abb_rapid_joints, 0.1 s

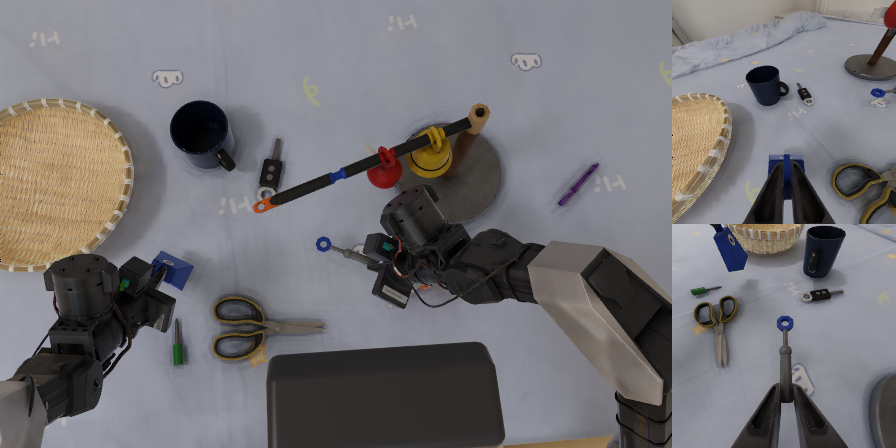R joints 40 114 -69 6 2 -29, 328 -39 77, 19 43 -88, 90 -43 -1, 11. L joints -6 86 -28 -23 -9 22, 329 267 123, 58 -25 -78, -49 -87 -9, 5. Camera 168 32 1002, 23 -2 -97, -8 -100 0
T_ROB_R: MoveAbsJ [39.5,113.7,-68.5,5.9,1.5,-28.5], vmax, fine, tool0;
T_ROB_R: g_MoveTo 11.2;
T_ROB_L: MoveAbsJ [-6.0,85.7,-28.3,-22.9,-9.1,21.8], vmax, fine, tool0;
T_ROB_L: g_MoveTo 4.9;

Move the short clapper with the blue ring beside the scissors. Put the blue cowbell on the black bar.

T_ROB_R: MoveAbsJ [42.9,118.7,-72.3,4.4,-0.8,-25.5], vmax, fine, tool0;
T_ROB_R: g_MoveTo 0.0;
T_ROB_L: MoveAbsJ [-8.5,88.1,-29.8,-23.9,-9.7,24.0], vmax, fine, tool0;
T_ROB_L: g_MoveTo 0.0;
